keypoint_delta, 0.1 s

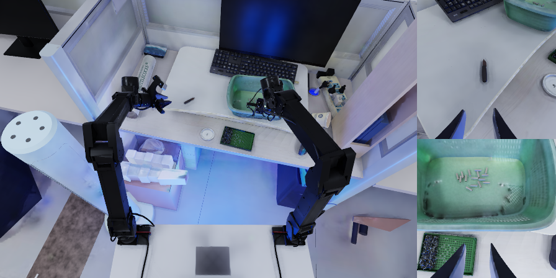R 247 733 580, 11 82 56, 99 -2 -17, 26. L -167 793 668, 68 54 49, 59 -2 -80, 30. Camera 873, 2 86 51, 100 -2 0

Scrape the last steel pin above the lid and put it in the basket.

done
